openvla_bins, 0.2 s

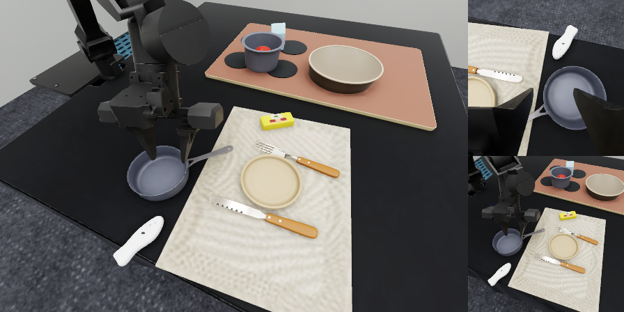R -115 -2 349, -2 91 42, -98 -9 15, 54. Camera 374, -2 -58 -81

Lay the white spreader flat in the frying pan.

115 153 118 124 140 147 159
